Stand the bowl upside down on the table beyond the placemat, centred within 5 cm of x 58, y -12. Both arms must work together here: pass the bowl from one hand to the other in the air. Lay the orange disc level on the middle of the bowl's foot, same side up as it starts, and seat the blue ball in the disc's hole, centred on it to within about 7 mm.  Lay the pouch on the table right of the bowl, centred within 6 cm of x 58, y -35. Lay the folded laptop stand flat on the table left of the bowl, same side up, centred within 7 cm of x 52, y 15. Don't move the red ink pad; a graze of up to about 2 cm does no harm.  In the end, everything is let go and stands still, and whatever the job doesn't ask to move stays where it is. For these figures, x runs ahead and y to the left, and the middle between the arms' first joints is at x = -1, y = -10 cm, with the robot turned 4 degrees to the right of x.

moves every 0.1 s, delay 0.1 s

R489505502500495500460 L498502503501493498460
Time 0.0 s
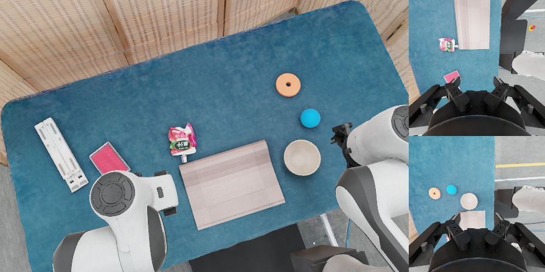C575 R581725296500600501525501403085e612639183 L461724267499600500527500404085e491638153

R479511503500491500460 L495503506501487495460
R460521506500485500460 L490507512501477491460
R450526508500480500460 L488508516500470488460
R442529509499477500468 L487509519499467486468
R442529510499476500478 L488508518498466486478
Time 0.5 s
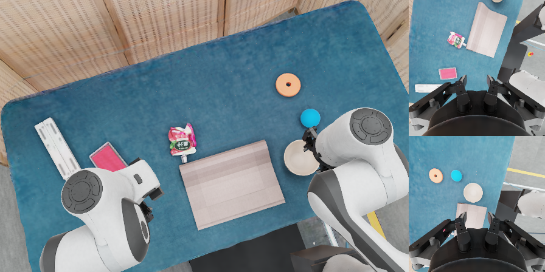C575 R564734298500600502550501413049e611636193 L456727272513599504561495421047e490636160

R442528511499476500487 L487508518496466486488
R441528511500476500500 L488508518494467485500
R441529510500476500500 L487508519492467484500
R442529510500476500500 L487508519491467483500
R443529510499476500500 L487507518489468483500
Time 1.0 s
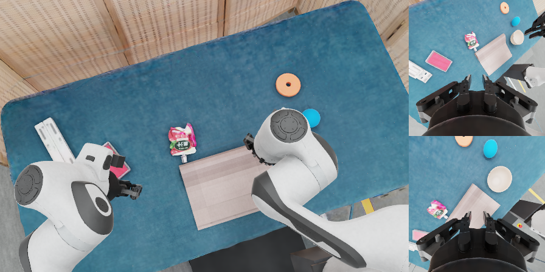C575 R530751303500600501586500449032e596633220 L449732281538592510592464482030e482632178

R441528511499476500500 L487507518488469483500
R441529511500476500500 L487507519486470483500
R442529511500477500500 L487507519486471482500
R443529510500477500500 L487507518484472482500
R443528511500477500500 L486507518483472482500
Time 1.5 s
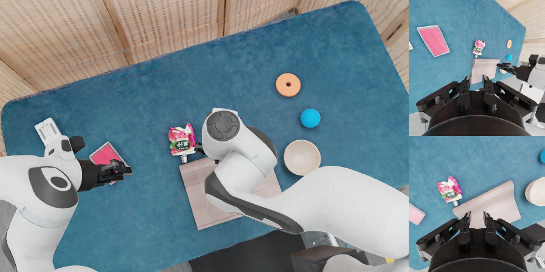C575 R500766307500600500600500491032e578640242 L442736290558580516568441543030e472633196

R450524510500480500500 L487507518481474481500
R457521508500483499500 L487507518481475481500
R472513506500488499500 L488506516483480483500
R480509504500492499500 L490504514485484486500
R492504502499496500500 L494502510488489490500
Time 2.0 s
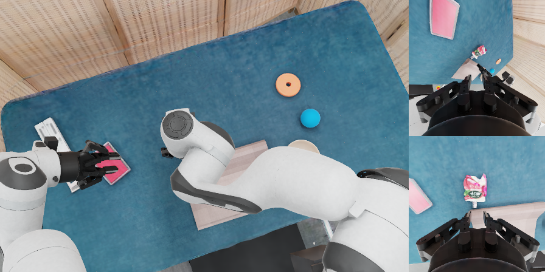C575 R480775310500600500598500519032e566650254 L436740298574565519523449583030e462638210

R498501501 L494501507492493493500
L498500503496497496500
hold
hold
hold
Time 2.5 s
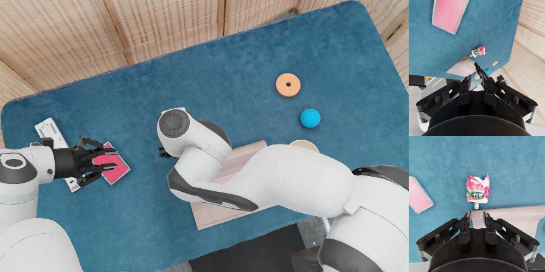C575 R480776310500600500598500520032e564652255 L435740299576562519515454587030e458640215

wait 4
R499510499 L498501503497496497500
R499519498500499500500 L495502506493493494500
R497535498 L491505510486488488500
R497543499501498500500 L488506513480485484500
R498539501 L486507515478485482500
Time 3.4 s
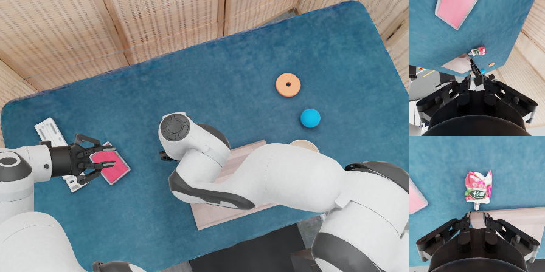C575 R480785309500600499598500522032e563655258 L433742302581555521497468595030e455643218

R498530502 L486506515477486483500
R498517503 L489504513480488485500
R499515501 L491503511484491487500
R499511500 L493501508489494491500
R499509500 L494501506492496494500
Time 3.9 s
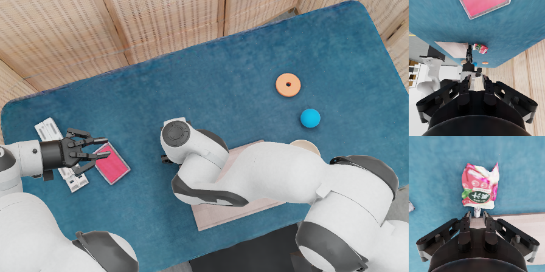C575 R479795309500600499597500522032e559661261 L428745309589539523472508596030e445654228

R499509500 L497499502496498497500
R499509500
R499509500
R500509499
R500509499
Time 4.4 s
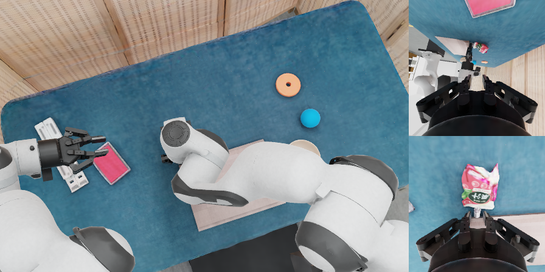C575 R479795310500600500597500522032e558661261 L426745310590537523470514594030e443656230

R500509499
R499508498
R498507498
R498505499
R499502501
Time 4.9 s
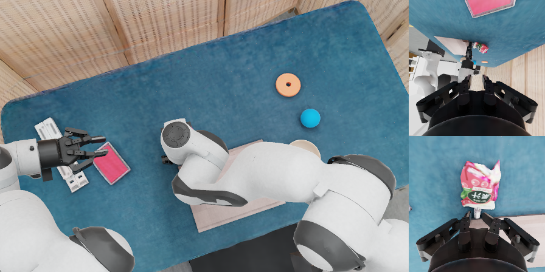C575 R479797309500600499597500522032e558662262 L426745310590537523470514594030e443656230

hold
hold
hold
hold
hold
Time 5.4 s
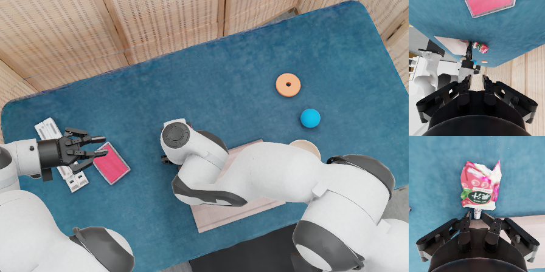C575 R479798309500600500597500522032e558662262 L426745310590537523470514594030e443656230

hold
hold
hold
hold
hold
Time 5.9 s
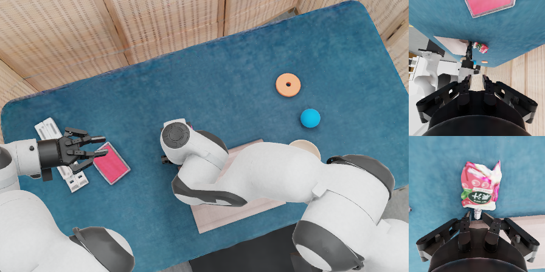C575 R479798309500600500597500522032e558662262 L426745310590537523470514594030e443656230

hold
hold
hold
hold
hold
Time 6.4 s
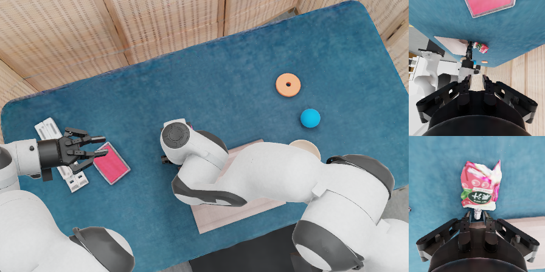C575 R479798309500600500597500522032e557662262 L426745310590537523470514594030e443656230

hold
hold
hold
hold
hold
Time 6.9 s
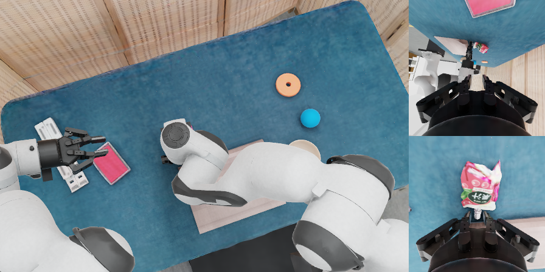C575 R479798309500600500597500522032e558662262 L426745310590537523470514594030e443656230

hold
hold
hold
hold
hold
